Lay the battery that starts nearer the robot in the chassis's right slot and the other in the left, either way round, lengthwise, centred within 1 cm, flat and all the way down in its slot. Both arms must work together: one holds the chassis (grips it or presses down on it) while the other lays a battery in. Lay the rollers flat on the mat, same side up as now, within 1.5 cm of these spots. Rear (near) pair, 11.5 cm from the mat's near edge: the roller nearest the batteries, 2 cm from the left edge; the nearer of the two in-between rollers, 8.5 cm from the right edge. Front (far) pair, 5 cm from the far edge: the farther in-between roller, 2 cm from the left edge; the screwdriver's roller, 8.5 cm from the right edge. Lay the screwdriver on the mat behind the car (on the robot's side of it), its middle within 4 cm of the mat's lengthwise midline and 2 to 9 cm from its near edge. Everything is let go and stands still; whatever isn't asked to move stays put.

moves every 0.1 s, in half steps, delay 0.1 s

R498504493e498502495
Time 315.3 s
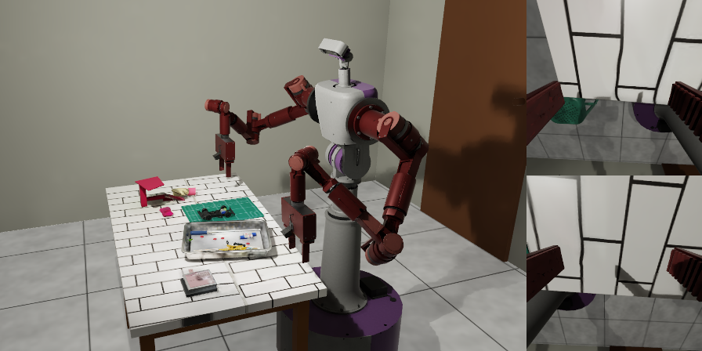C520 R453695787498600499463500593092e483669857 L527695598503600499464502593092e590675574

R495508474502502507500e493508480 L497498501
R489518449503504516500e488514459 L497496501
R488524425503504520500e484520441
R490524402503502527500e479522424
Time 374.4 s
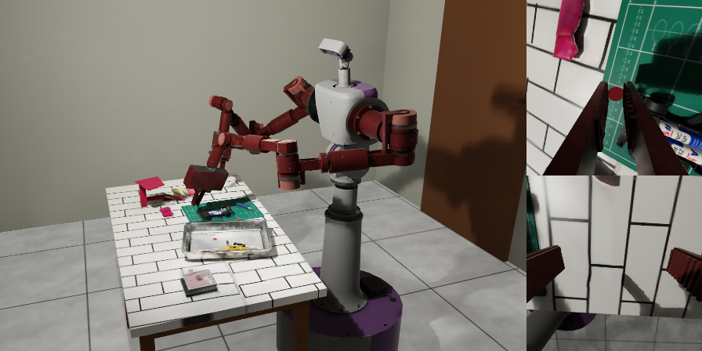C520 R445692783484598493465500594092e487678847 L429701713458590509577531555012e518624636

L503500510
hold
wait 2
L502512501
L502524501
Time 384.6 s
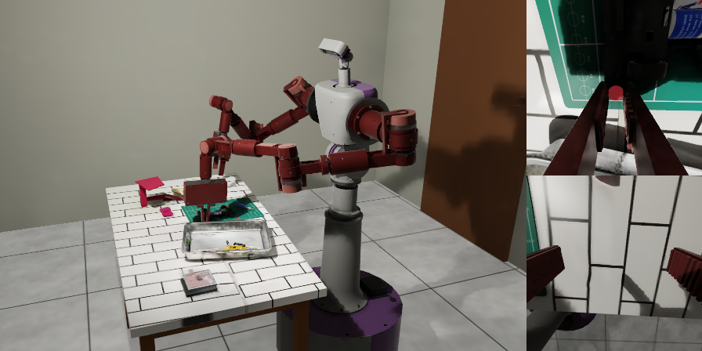C520 R445692783484598493465500594092e487678847 L441712690495600501594504534012e519628639

L500504500500500500514
L500500500500500500511
L498490499
L500484500e496478492
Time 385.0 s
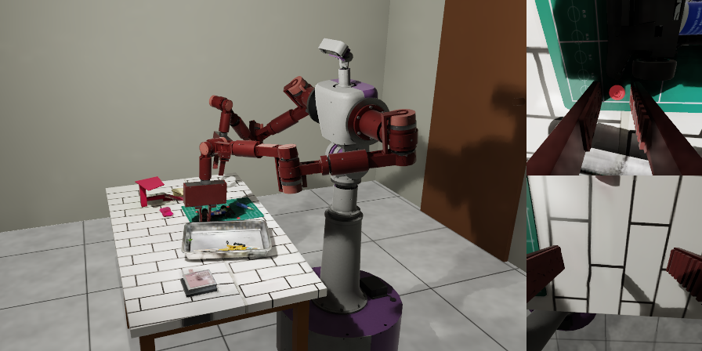C520 R445692783484598493465500594092e487678847 L441712690495600501594505534024e519628639

L500478500e495474492
L500472500
L498470499500500500540
L498470499500500500540
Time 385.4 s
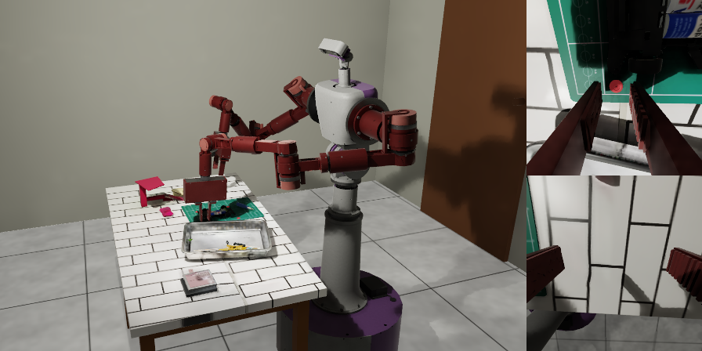C520 R445692783484598493465500594092e487678847 L441708690495600501594504534034e518624638

L500472500500500500540
L500472500500500500529
L498484499500498500513
L498496499
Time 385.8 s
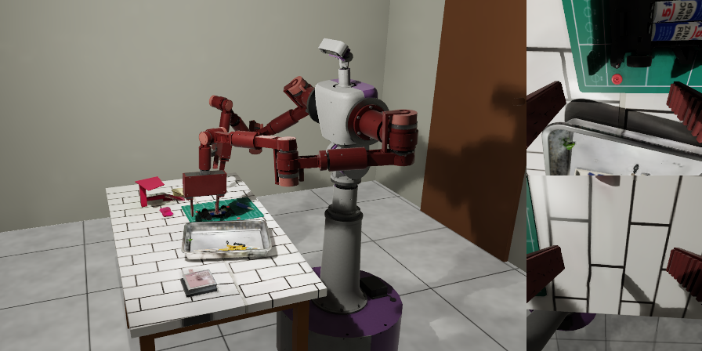C520 R445692783484598493465500594092e487678847 L441702690495600501594504534090e518621638

Le498494493
hold
hold
hold
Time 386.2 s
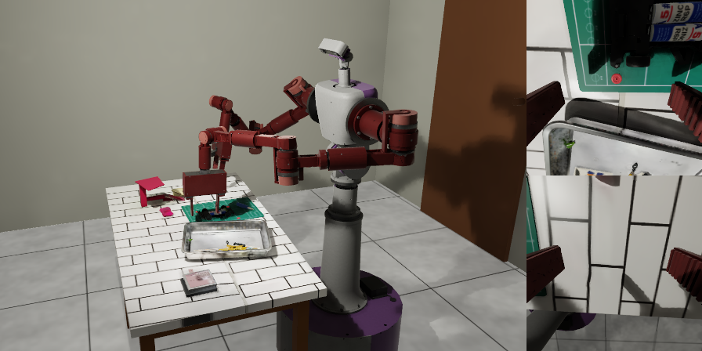C520 R445692783484598493465500594092e487678847 L441702690496600501594504535091e518620637

hold
L507500492e501500481
L520496469501502498500e502506449
L534490444e507512419
L542482428e516514401
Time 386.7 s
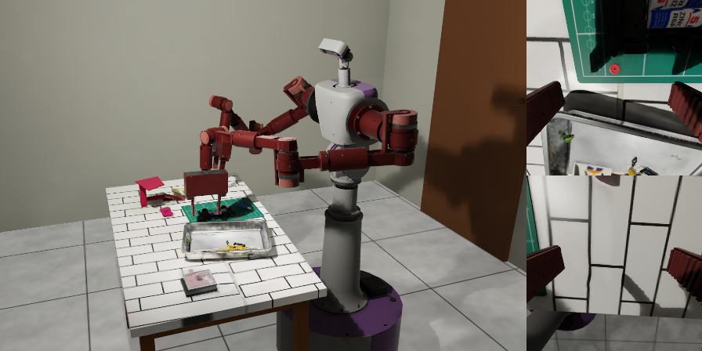C520 R445692783484598493465500594092e487678847 L444701686496600501594504534091e519621631

L541474424e520516401
L533472434499498502500e523514417
L521482455e517508444
L509494482e509504476
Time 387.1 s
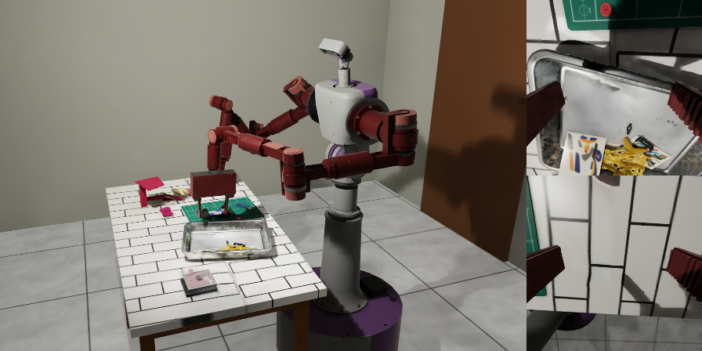C520 R445692783484598493465500594092e487678847 L451696672495600501594504535091e522624613

L501498496
hold
hold
hold
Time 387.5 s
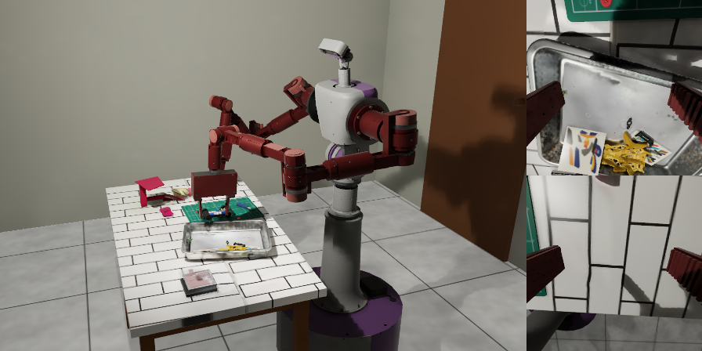C520 R445692783484598493465500594092e487678847 L452695671495600501594504535091e523624610

hold
hold
hold
hold
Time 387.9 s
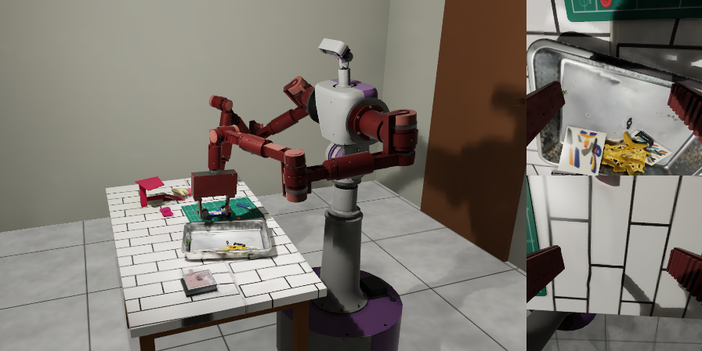C520 R445692783484598493465500594092e487678847 L452695671495600501594504535091e523624610

hold
hold
hold
hold
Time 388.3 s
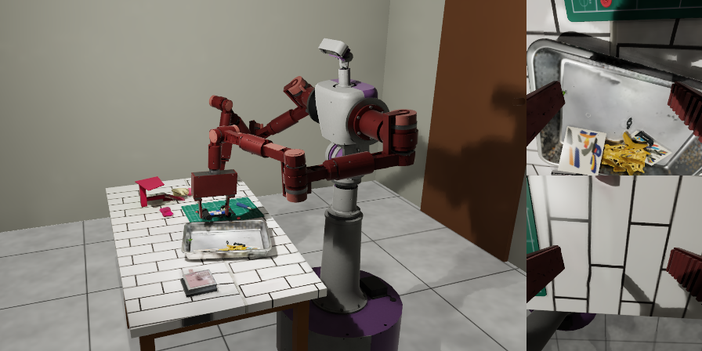C520 R445692783484598493465500594092e487678847 L452695671495600501594504535091e523624610

hold
hold
hold
hold
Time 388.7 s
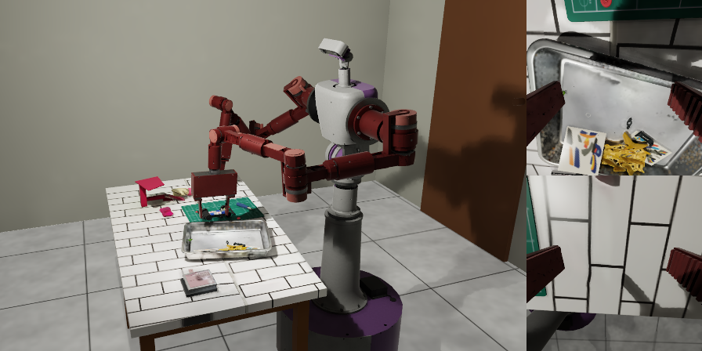C520 R445692783484598493465500594092e487678847 L452695671495600501594504535091e523624610

done
